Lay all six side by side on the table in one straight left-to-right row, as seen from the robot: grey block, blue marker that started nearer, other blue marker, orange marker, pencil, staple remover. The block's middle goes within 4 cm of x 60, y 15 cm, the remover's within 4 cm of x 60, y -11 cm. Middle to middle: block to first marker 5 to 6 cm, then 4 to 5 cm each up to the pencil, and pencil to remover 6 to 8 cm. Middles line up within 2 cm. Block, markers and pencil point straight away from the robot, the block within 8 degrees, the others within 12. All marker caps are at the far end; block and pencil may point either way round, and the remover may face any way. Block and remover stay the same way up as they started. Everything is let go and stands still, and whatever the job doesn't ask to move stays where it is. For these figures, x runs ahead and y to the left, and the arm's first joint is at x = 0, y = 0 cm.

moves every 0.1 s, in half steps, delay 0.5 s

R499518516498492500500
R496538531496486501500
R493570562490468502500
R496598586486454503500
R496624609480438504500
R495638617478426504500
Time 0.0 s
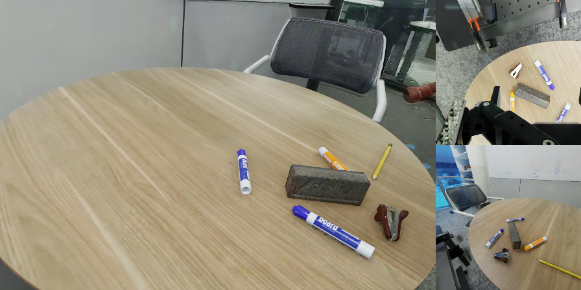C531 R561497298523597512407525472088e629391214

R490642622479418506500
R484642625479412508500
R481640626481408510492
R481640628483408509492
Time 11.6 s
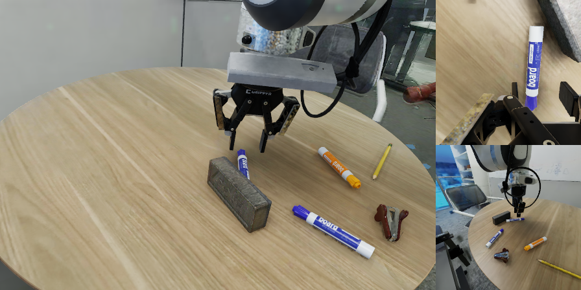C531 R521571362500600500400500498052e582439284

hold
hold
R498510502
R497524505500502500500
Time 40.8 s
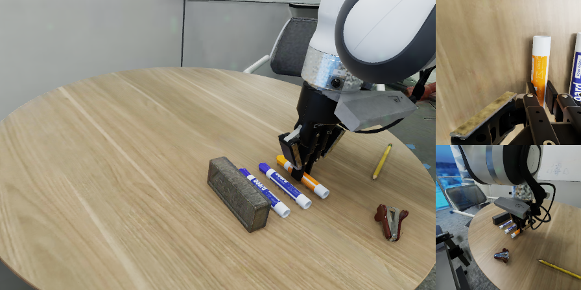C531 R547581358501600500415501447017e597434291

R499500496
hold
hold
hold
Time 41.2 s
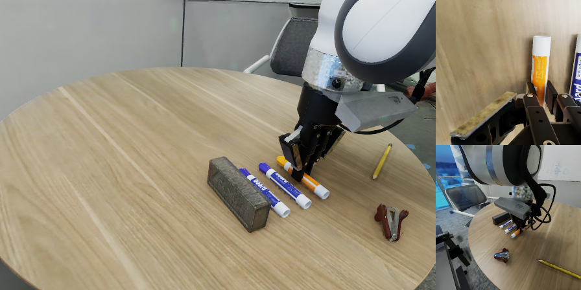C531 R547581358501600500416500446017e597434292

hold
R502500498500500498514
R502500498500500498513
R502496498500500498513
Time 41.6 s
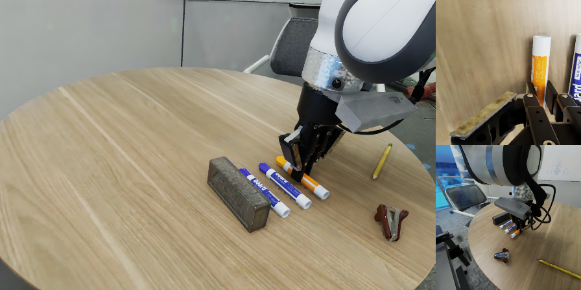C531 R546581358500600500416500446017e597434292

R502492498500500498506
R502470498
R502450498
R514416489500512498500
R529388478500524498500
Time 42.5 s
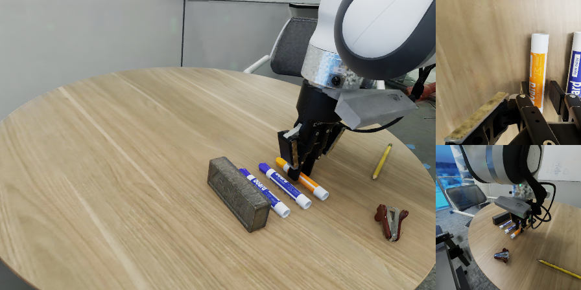C531 R546579359500600500416500446030e598432291

R629478395504592497528
R612486404506580497518
R585496423506558499520
R564502441506540499515
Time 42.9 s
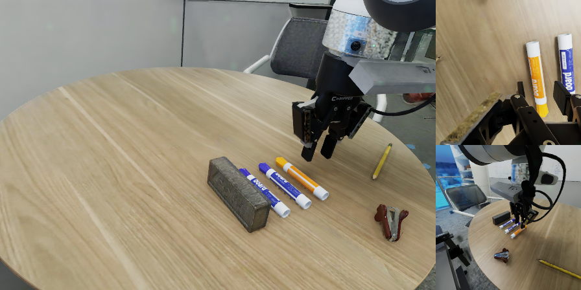C531 R552568354500600498405499469040e601422285

R538498464506524501506
R521492482506514501500
R509484492506510501500
R506480499506508501500
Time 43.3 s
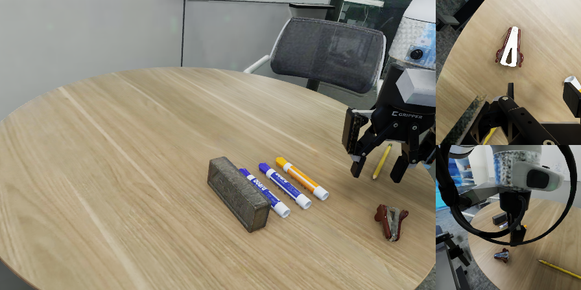C531 R570567341501600496401501512064e605413278

R504480499506506501500
R504480499506506501500
R506484497506504499500
R503488495
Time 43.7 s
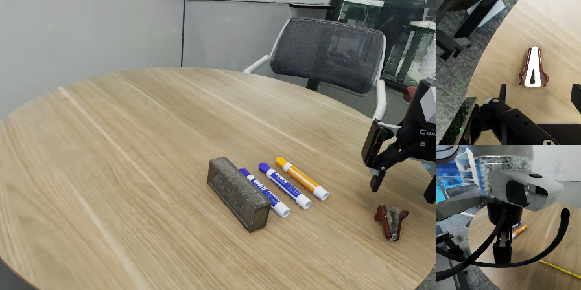C531 R576570335501600496403502523075e606411277

R501494496
hold
hold
R503504504
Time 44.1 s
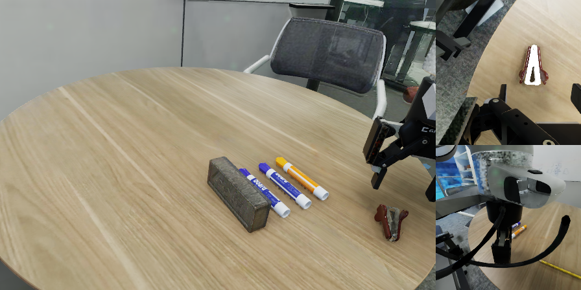C531 R576568335500600498403501525075e606411276

R501504506
R501504504
R499504504
R499504504
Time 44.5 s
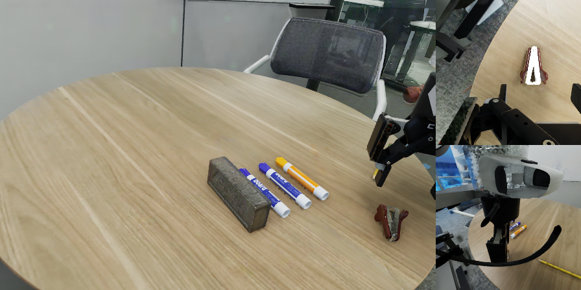C531 R576567334501600499403501526075e606409274

R499504504
R499504504
R499504504
R499504504
R499504504
R498504502
R500504502
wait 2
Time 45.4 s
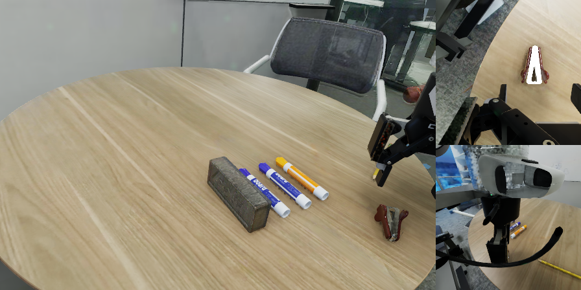C531 R577567335501600499403501526075e606409274

hold
hold
hold
R498516502500498500500
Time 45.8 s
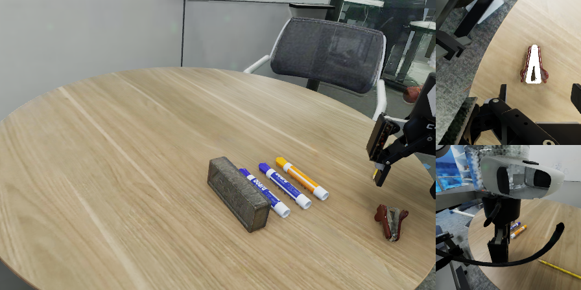C531 R576567335501600500403501525075e606410274

R497534505500494500500
R495556505
R495570507
R495570505
R495564505
R496546501
R498530498
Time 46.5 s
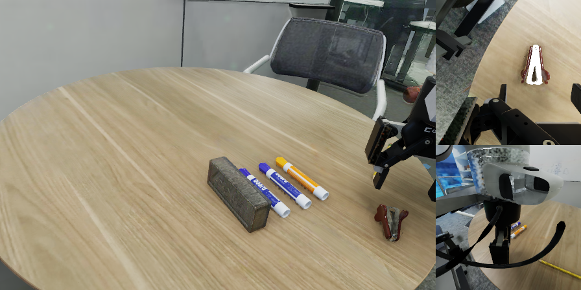C531 R576569335501600499403501524075e605411276

R498514498
R498504498
hold
R496498501
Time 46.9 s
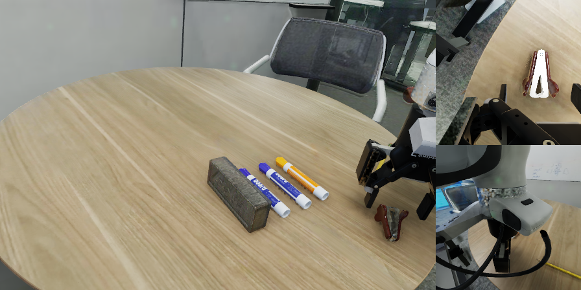C531 R577578335502600499403502524075e602417281

R498498500500496502460
R498498500500496502460
R498498498500498502460
R498498498500498502460
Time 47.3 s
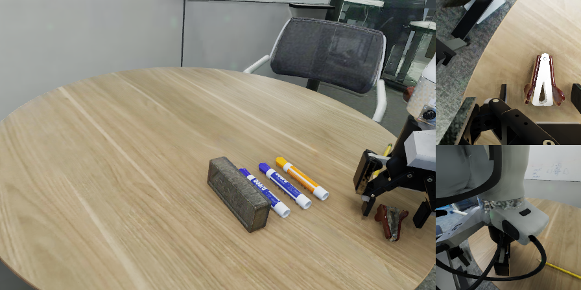C531 R577581335502600499403502524075e601420283

R497498496500498502460
R499500496500500502460
R501500496500500500463
R501500496500500500463
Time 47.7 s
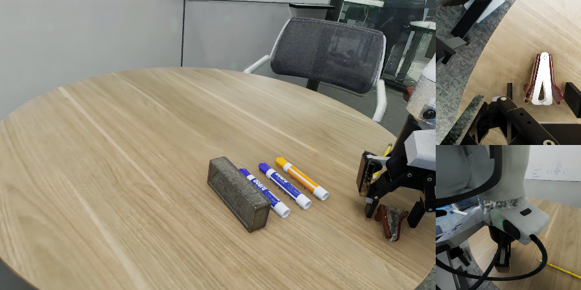C531 R577581335501600499403502523057e601420283

R501500496500500500463
R501500496
R501500496
R502476498
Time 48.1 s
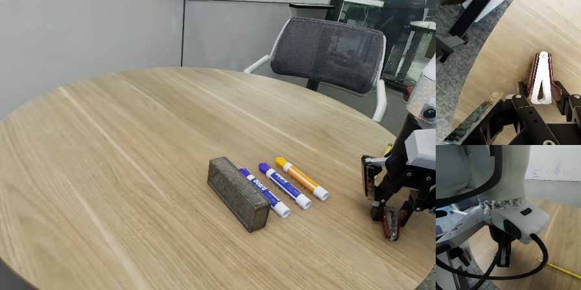C531 R576581335501600500403501522037e602419283

R502454500
R497442539
R494436576
R491446618
R486462647
R484482657493502497490
R481502660493500497490
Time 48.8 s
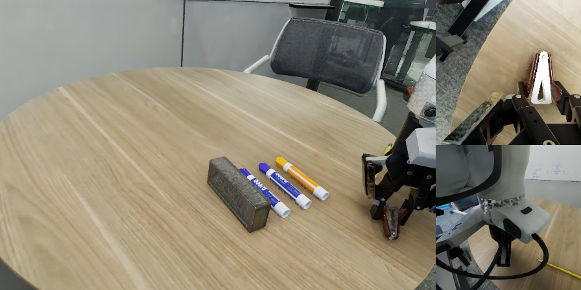C531 R576580336500600501402500522037e602419283

R478524642493500497490
R477538628494500499490
R480554589494500499490
R482564556494500499490
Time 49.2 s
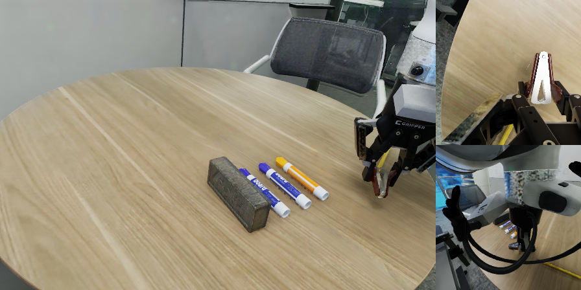C531 R575572352500600502403499522037e605418284

R487552529494500499490
R488534512493500497490
R489514506494500499490
R491502504
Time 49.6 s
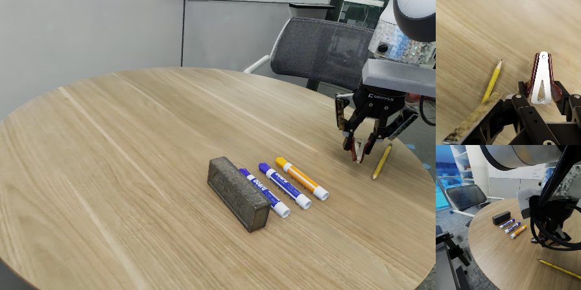C531 R574572373500600502403499523037e605427291

R492506501
R494514499493500497490
R496514501
R496514499
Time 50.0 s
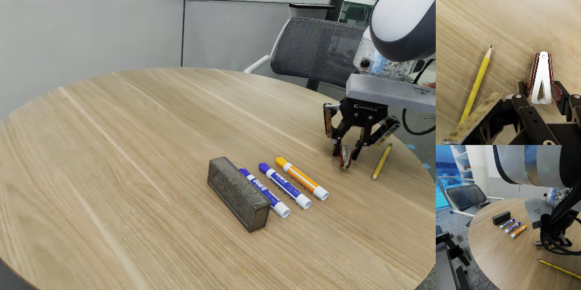C531 R573579377500600502403499523037e604435295

R498510498
R498506498
R498502498
hold
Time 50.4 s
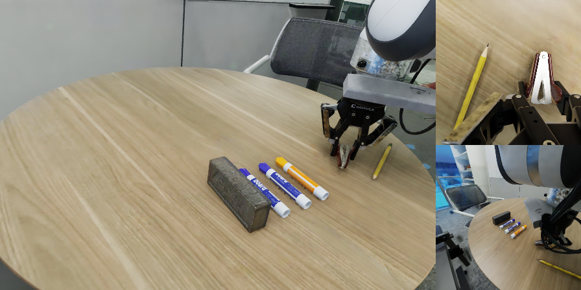C531 R572579378500600501403500523037e604436296

hold
R496502501
R498502500
R498502498
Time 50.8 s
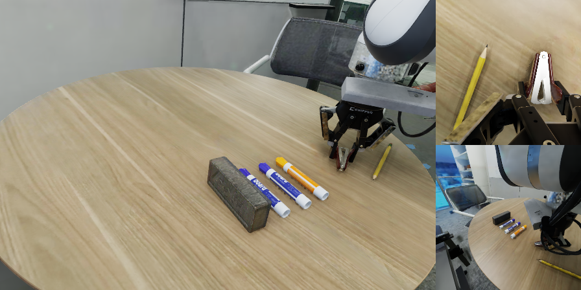C531 R572581378500600500403500523037e604437296

hold
hold
hold
hold
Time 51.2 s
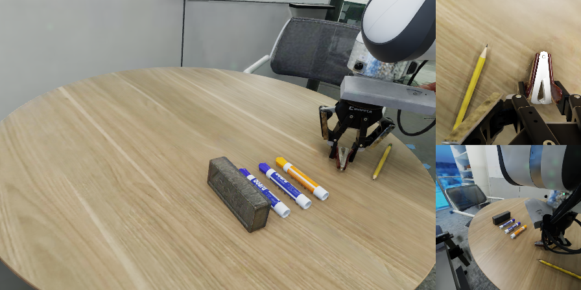C531 R572581378501600499403501523037e604437296

hold
R502500502502500500523
R502500502502500500523
R502496502502500500523
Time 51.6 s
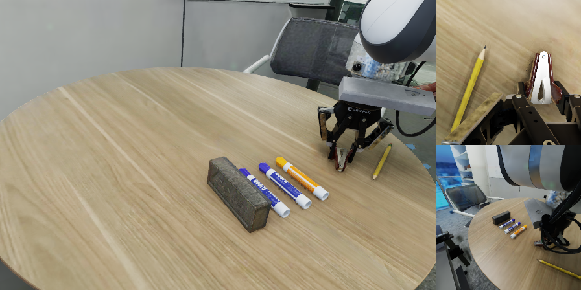C531 R571581378501600499403501522037e604438296

R502494502502500500517
R502472502502500500508
R502450502
R521422502500510500500
R543400500500518500500
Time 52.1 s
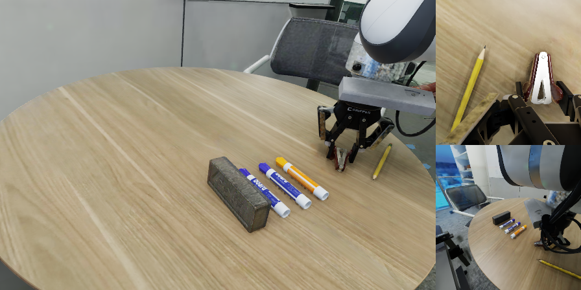C531 R571581378501600499403501522048e604438296

R585414499498538500492
R617436495498554500492
R626474491496556503485
R620504488496552503492
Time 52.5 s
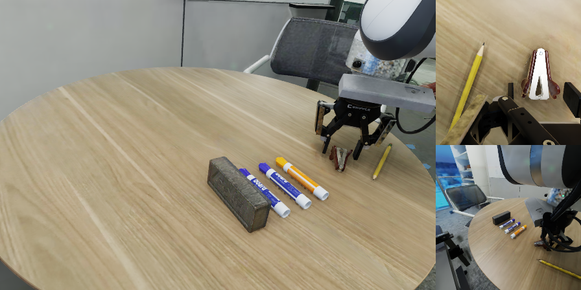C531 R571579379500600500403501523060e604436296

R583528485496538503490
R548542487498526502500
R517534491501516504500
R499526494503510504500
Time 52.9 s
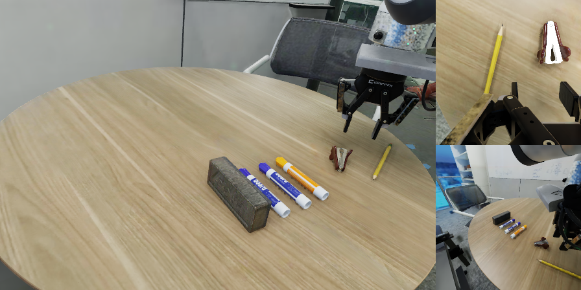C531 R582568383502600501408501539051e607430293

R494514499505506503500
R494506503505504503500
R494502503505504503500
R494502503505504503500
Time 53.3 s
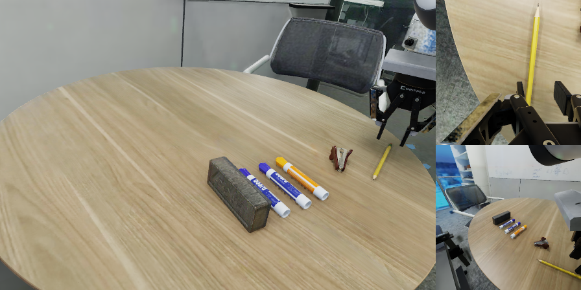C531 R596571382502600497417503555040e612429294

R496504501505502503500
R498504498
R499504496
hold
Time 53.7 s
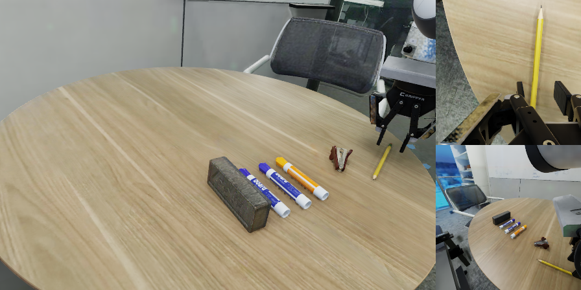C531 R597573381502600497418503557040e611430295

hold
hold
hold
hold
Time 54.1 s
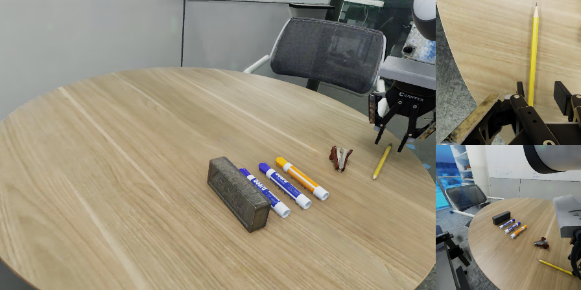C531 R596573382501600499419501558040e611430295

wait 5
R500508502
R500518502500502500500
R500532502
R501544504
R501548504
R499546506
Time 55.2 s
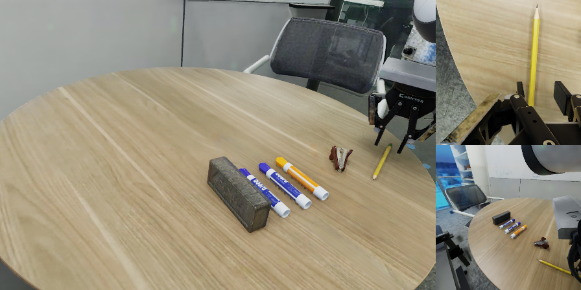C531 R596574381501600499419501558040e611430295

R499534506
R499524506
R499516508
R499512508
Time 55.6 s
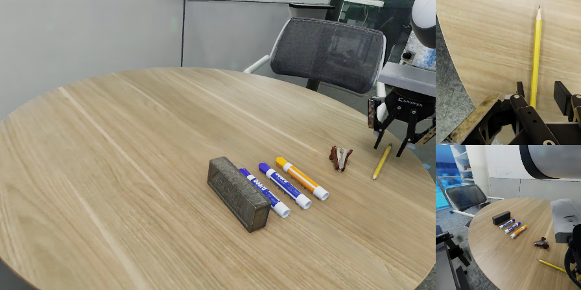C531 R596576381500600499419501559040e611432296

R498510509
R499510508
R499510508
R499510508
